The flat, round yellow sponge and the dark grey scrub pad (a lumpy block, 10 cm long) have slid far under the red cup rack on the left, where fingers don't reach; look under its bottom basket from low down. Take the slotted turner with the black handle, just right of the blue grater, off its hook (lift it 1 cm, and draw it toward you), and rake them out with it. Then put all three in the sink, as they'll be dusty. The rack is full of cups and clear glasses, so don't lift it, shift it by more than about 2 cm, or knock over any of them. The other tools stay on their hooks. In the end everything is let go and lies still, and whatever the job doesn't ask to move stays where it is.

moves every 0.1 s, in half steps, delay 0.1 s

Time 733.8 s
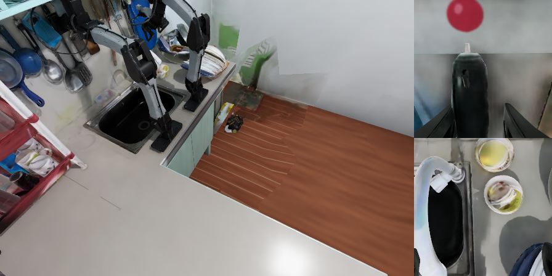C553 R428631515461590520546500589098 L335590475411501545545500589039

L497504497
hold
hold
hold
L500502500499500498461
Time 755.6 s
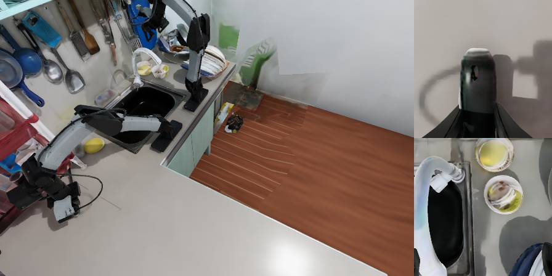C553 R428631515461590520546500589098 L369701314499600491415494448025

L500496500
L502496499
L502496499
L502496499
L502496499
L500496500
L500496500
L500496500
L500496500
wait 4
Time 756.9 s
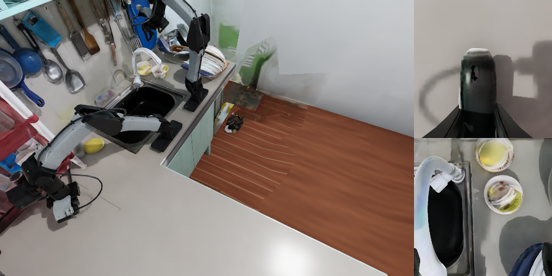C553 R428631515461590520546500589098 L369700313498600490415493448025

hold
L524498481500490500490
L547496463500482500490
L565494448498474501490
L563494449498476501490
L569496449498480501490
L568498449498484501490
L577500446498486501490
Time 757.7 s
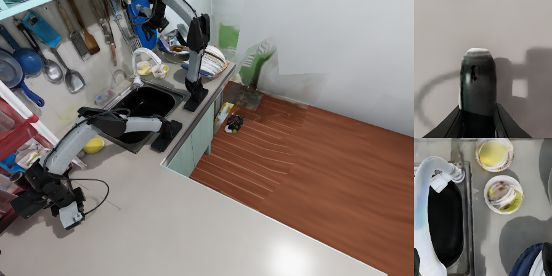C553 R428631515461590520546500589098 L377699305498599489422491438025

L566504455500490500490
L566504455499494503490
L566502455497496503490
L576500448495498504490
L567502463
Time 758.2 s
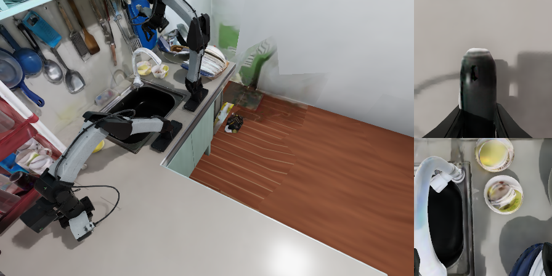C553 R428631515461590520546500589098 L389697295496599485428487432025

L570506466501500502490
L570510466499502503490
L577508456498502505490
L568510467
L571506472500504500490
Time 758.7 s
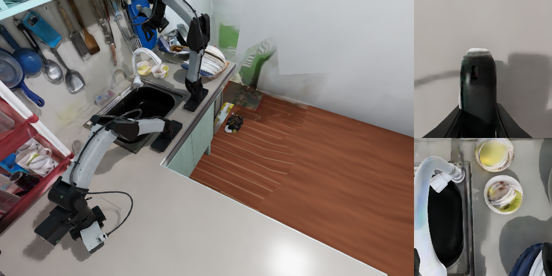C553 R428631515461590520546500589098 L403696286494598481430482431025

L570500470498508501490
L579494466496510502490
L565494470496508502490
L558476499501518491490
L549458529505528481490
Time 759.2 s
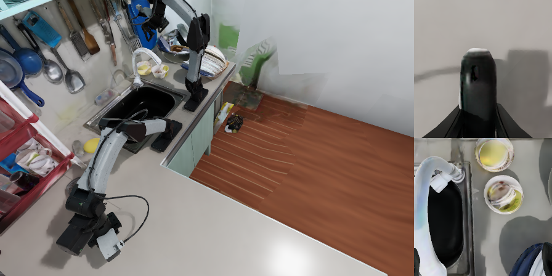C553 R428631515461590520546500589098 L416696281493598481429482432025

L540448553505534476490
L532448560502536473490
L530470570506532473490
L517494582510532476490
L509508587509532481490
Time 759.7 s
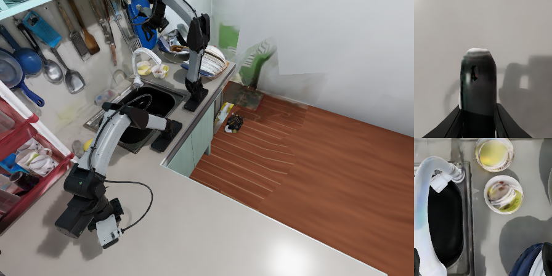C553 R428631515461590520546500589098 L421683291500598482417490445025

L504506592507532482490
L505504568505526485490
L500504567503526488490
L501510574504526490490
L497512590504528490490
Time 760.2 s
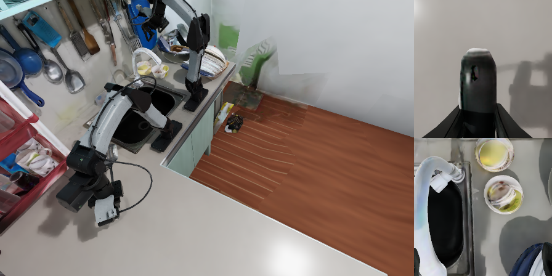C553 R428631515461590520546500589098 L420679306502598482408495460025

L497510569503522492490
L499510568502522490490
L497514575504524490490
L495514589506528489490
L499514568504522490490
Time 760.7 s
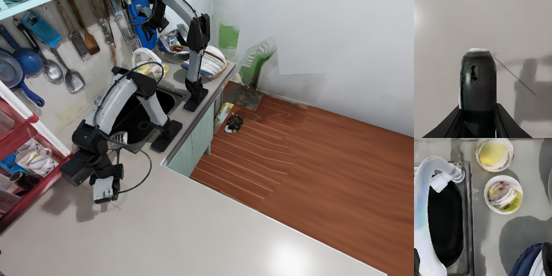C553 R428631515461590520546500589098 L416676322500598480403495475025

L500516565502522490490
L499520574504522490490
L494518587504526490490
L498516566504520490490
L496520567504520490490
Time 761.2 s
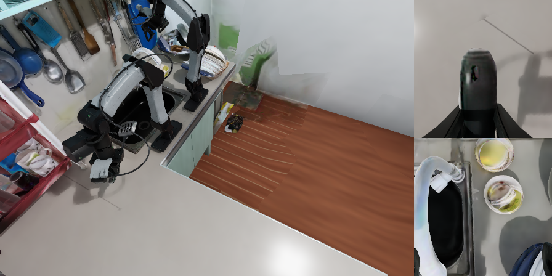C553 R428631515461590520546500589098 L413673335497597477401494489025

L494528572505522487490
L489528587505526487490
L497526564503518488490
L497526564503516488490
L495530570503516486490
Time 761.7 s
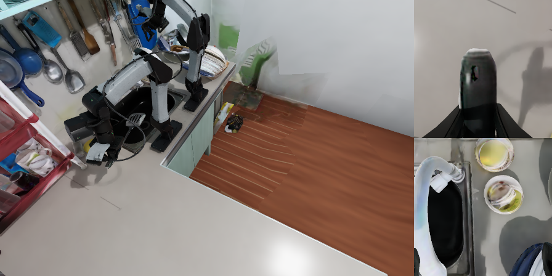C553 R428631515461590520546500589098 L407671350492597476401494508025

L489530581502520488490
L497528560502512488490
L498528557501510487490
L495530565501512487490
L489532576501516487490
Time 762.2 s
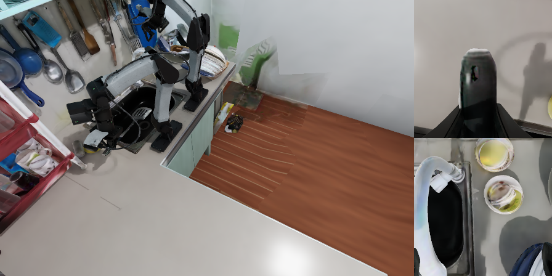C553 R428631515461590520546500589098 L401671365488596475403494524025

L497530555499510487490
L497530554496510486490
L495532559496512486490
L489532570496516486490
L497532549496508486490
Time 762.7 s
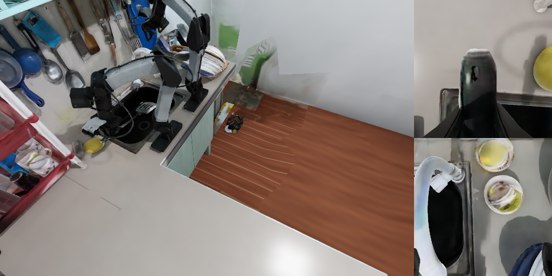C553 R428631515461590520546500589098 L395671380483596476408494539025

L494536548495508487490
L490540552492510486490
L481544562492514486490
L487544540492508486490
L483544538491508489490
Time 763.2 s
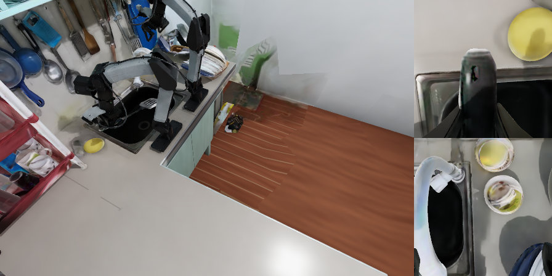C553 R428631515461590520546500589098 L390673395480595478415494552025

L476546545489512489490
L470550556489516489490
L480544539489510489490
L476542536488510492490
L466542543488512497490
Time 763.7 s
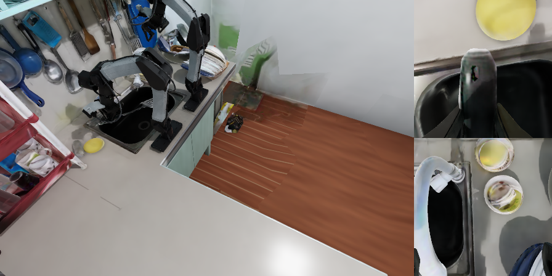C553 R428631515461590520546500589098 L384678407477595479422495562025

L458546555488516497490
L468536537487510495490
L467540536488512497490
L461546541487514501490
L458558548487518499490
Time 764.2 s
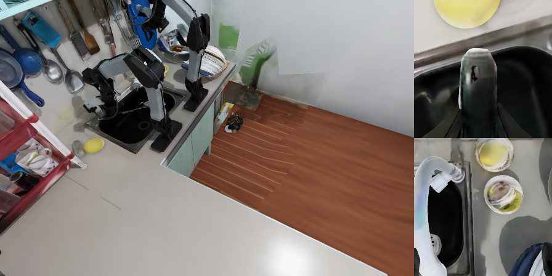C553 R428631515461590520546500589098 L377684418473594479429496571025

L470550532486514497490
L475560524486512497490
L475570524487514499490
L478590525484516498490
L497582508481514491490
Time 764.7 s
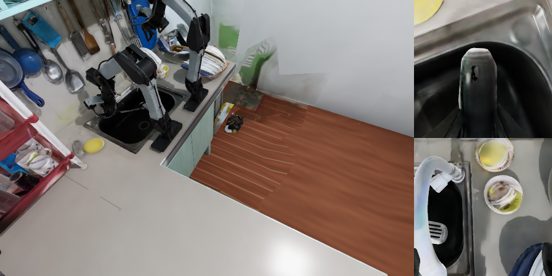C553 R428631515461590520546500589098 L368691429465592482437491577025

L511596495479510487490
L511608491480510489490
L513622490480510489490
L525606483481508486490
L527604477481506486490
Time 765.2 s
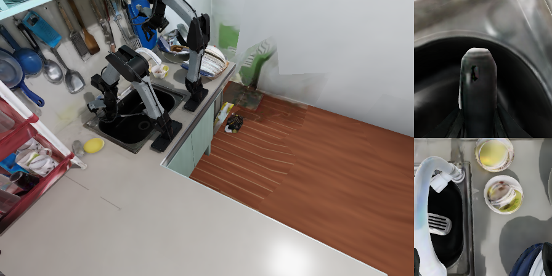C553 R428631515461590520546500589098 L364705434461590483442491581025

L522610475480506489490
L525626472479504487490
L535612465479504485490
L537598465477504486490
L535588465477504488490
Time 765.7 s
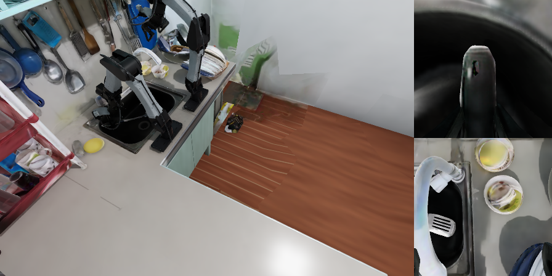C553 R428631515461590520546500589098 L362719436460590484444490582025

L533586464478504490490
L536580461478502490490
L537572460477502488490
L537566458477502488490
L535562459477502488490
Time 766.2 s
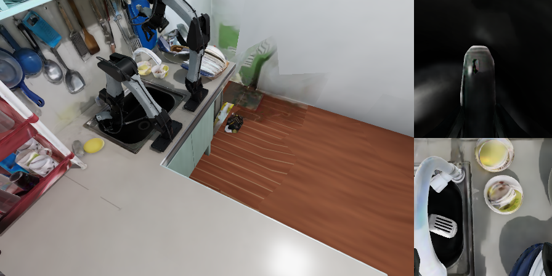C553 R428631515461590520546500589098 L361727437459590484445490583025

L536558461478502490490
L536558461478502490490
L533558460478502490490
L535554459478502490490
L535548459478502490490
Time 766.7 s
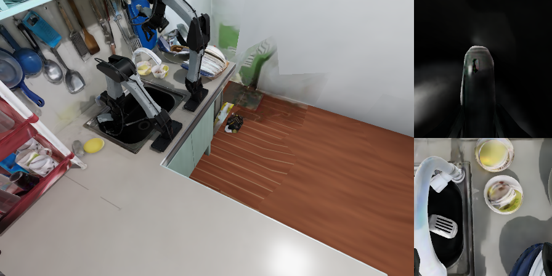C553 R428631515461590520546500589098 L361731437460590484445490583025

L535540459478502490490
L535540459478502490490
L535540459478502490490
L535540459478502490490
L531532465482502493490
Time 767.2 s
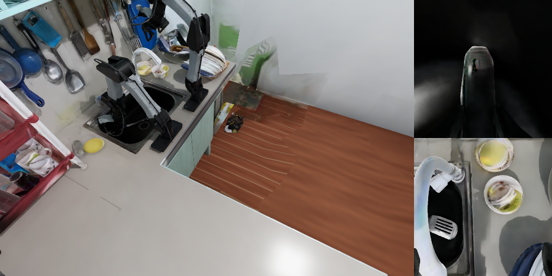C553 R428631515461590520546500589098 L363734435461590482445493583025

L517516478488502497490
L504504490493500499490
L500502496
hold
hold
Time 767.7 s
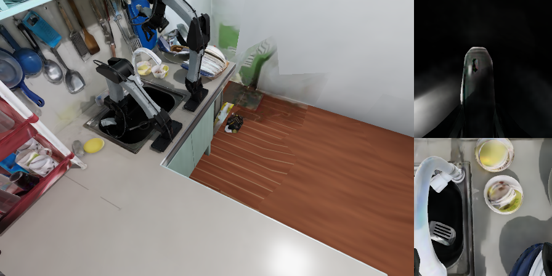C553 R428631515461590520546500589098 L366737432463590476445500584025

hold
hold
L499498503500500500537
L497498503501500502537
L498500505503500501526
L499500507
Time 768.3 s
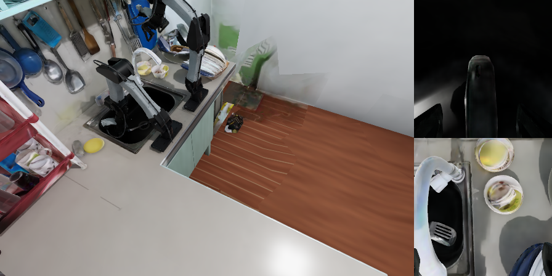C553 R428631515461590520546500589098 L366737431463589474445502584060

L499500507
L499500507
L499500507
L499500507
L504462509501508497500
L507424510498518496500
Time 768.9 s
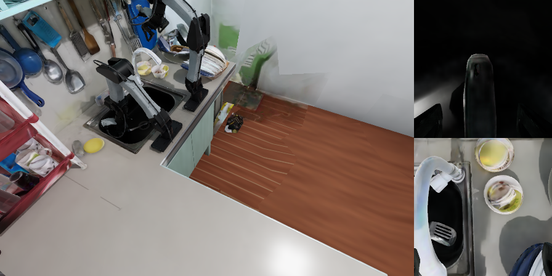C553 R428631515461590520546500589098 L366737431464590474446502584060

L503386516497524499500
L498368520499530503500
L502378514496532500500
L499386509495534498500
L488398503494538496500
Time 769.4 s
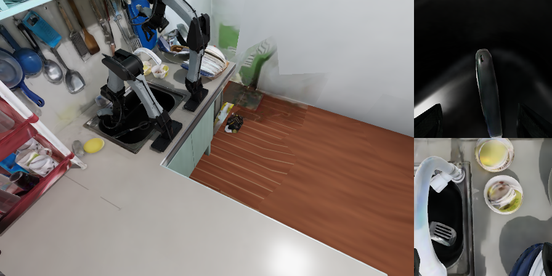C553 R428631515461590520546500589098 L370718432466591476459509591060

L474402500495542498500
L464416487495546498500
L460428472492548497500
L459434461491552493500
L460434463490554491500
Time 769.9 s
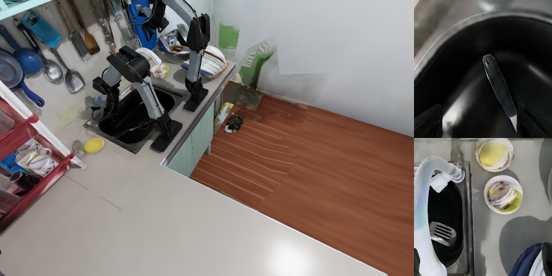C553 R428631515461590520546500589098 L368704429467592479485516597060

L458432463491556493500
L457430466491558495500
L458434463491558495500
L458436462491558495500
L458444457490558496500
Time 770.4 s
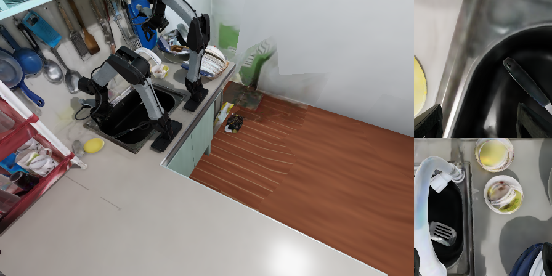C553 R428631515461590520546500589098 L362696420470594483518523596060

L457450455490558496500
L458462453489558494500
L457472449491558493500
L458486446489558489500
L459494446488558488500
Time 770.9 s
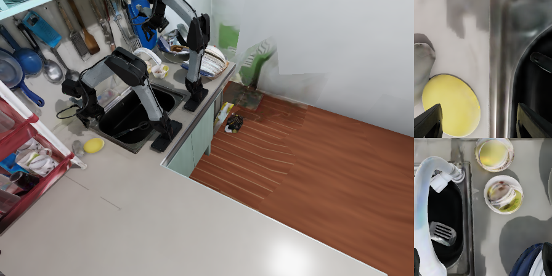C553 R428631515461590520546500589098 L355690409470594486548528583060

L460494447488558488500
L458492448489558489500
L470490465493544494500
L473490468494540496500
L474490470496536495500
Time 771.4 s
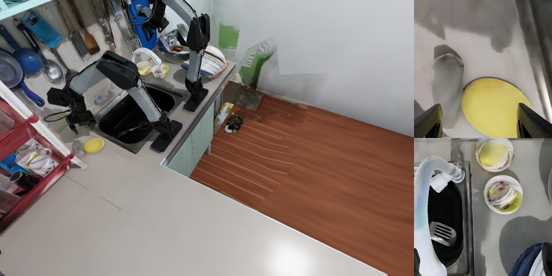C553 R428631515461590520546500589098 L349691399474596487573529561060

L472492464496534495500
L480492474497526497500
L482494479498522496500
L483494481499518498500
L482496477499516498500
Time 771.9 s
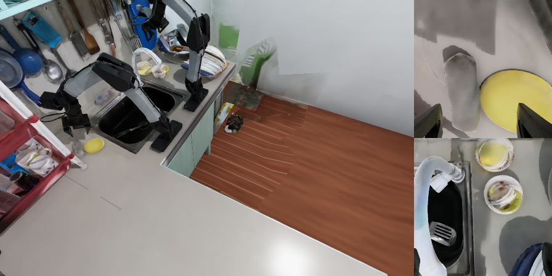C553 R428631515461590520546500589098 L345691395476596487584527546060

L484496478499516498500
L482494479499514498500
L482494479500514500500
L486494482500512500500
L490494487503508501500
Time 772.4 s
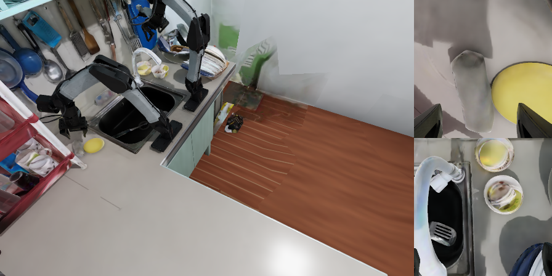C553 R428631515461590520546500589098 L343692392477596487589526538060

L492492491
L492492492
L492492492
L492492492
L493494494
